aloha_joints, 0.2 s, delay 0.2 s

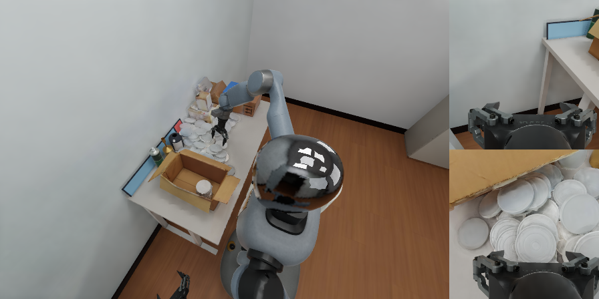R joints -109 -44 20 76 80 15 -53, 434 -458 101, 5 37 -93, 91 -40 -11, 103. L joints 108 -80 -72 -136 -13 35 44, 306 318 113, 78 -23 -57, -28 -96 1, 103. Camera 78 240 1071, 24 -55 -80, -92 -40 0
[1.887, -1.400, -1.262, -2.377, -0.234, 0.607, 0.774, 1.00, -1.901, -0.770, 0.343, 1.329, 1.400, 0.256, -0.928, 0.99]

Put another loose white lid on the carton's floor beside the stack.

[1.887, -1.400, -1.262, -2.377, -0.234, 0.607, 0.774, 1.00, -1.926, -0.773, 0.353, 1.337, 1.399, 0.260, -0.887, 1.00]
